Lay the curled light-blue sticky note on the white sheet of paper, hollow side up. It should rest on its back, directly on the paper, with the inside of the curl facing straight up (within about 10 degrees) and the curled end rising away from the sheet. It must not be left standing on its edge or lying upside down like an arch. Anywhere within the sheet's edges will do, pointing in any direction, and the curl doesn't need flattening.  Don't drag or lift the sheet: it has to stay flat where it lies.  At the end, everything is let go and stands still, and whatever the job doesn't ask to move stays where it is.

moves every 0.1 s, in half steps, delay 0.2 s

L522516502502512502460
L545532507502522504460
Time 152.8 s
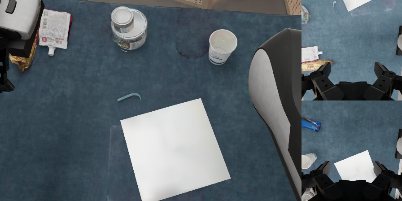C570 R558648306502600499489500401085e545562189 L434647322498600500486499401085e421562205

L577558510504536506460
L589570515504544506460
L596576517506546506469
L593574515506546506478
L592574517506548506487
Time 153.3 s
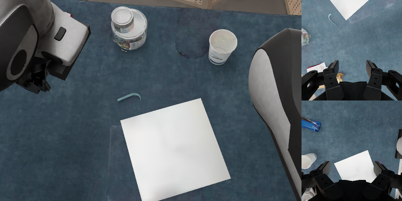C570 R558648306502600499489500401085e545562189 L451659324495600504457502410050e421559212

L589578515504548506495
L588582517504546506500
L586582520504546506500
L582586520506546506500
L578592518506546506500
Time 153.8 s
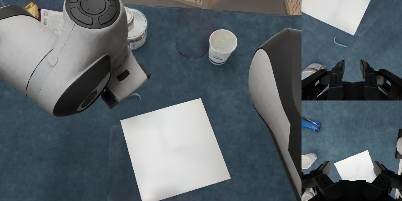C570 R558648306502600499489500401085e545562189 L474679327493599512422502437032e428555233

L556588518506540504500
L540580519504534504500
L517556517504524504500
L511540511502516502500
L504516506502508502500
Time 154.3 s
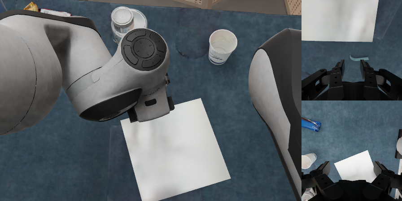C570 R558648306502600499489500401085e545562189 L489700330495598519404500471032e438558258

L500504502
hold
hold
hold
hold
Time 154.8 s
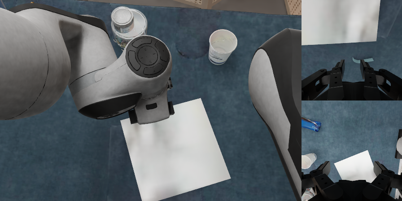C570 R558648306502600499489500401085e545562189 L490704331495598520403500476032e440560265

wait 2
L500520504
L498538506
L501558510
L501560512
L501544510
L502532506
L502520506
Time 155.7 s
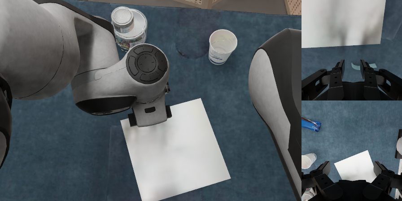C570 R558648306502600499489500401085e545562189 L489714333494598520403499476032e443564273

L502518506
L502516504
L502514502
L502508502
L502504502
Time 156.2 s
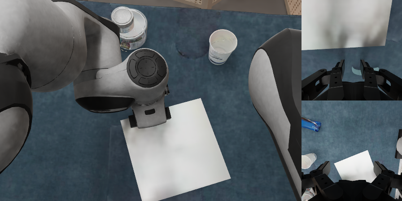C570 R558648306502600499489500401085e545562189 L489719333494598520403499476032e445567278

hold
hold
hold
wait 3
L500500500500498500468
L500500500500498500468
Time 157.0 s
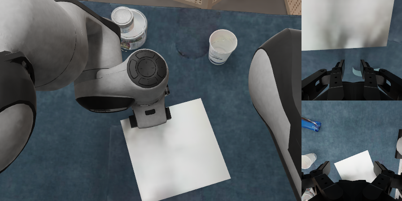C570 R558648306502600499489500401085e545562189 L490720334495598520403500476032e446568279

L500498500500500500472
L500498500500500500481
L500498500500500500490
hold
L498482498
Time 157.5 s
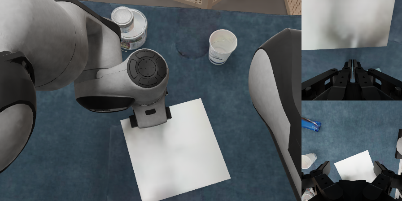C570 R558648306502600499489500401085e545562189 L490720334495598520403500475003e445567278

L498466498
L498446498
L498440496
L498464496
L496490496
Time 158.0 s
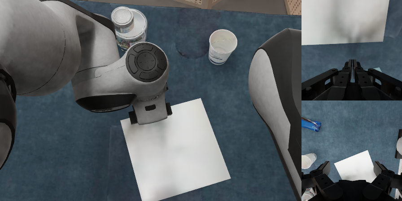C570 R558648306502600499489500401085e545562189 L490712334495598521403500475003e443564274

L498508496
L502504498
hold
hold
hold
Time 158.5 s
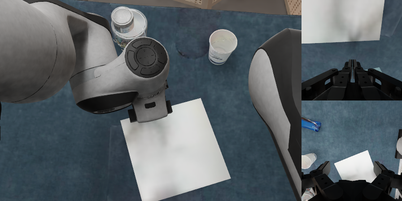C570 R558648306502600499489500401085e545562189 L490710334495598520403500475003e441562270

hold
L502494496496502498497
L503488492490502497497
L509480483481502493497
L512474477475502492497
L520472468469504488497
L523470464465506487497
L535470453457506483497
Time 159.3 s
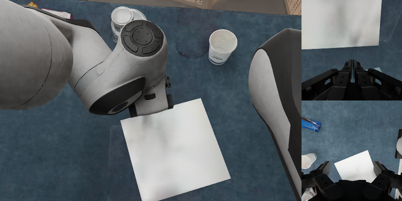C570 R558648306502600499489500401085e545562189 L492706330500600506403501477003e439561267

L542468443450506482497
L545474438446508480497
L546482440446508480498
L548498440446506478498
L550502440448506478498
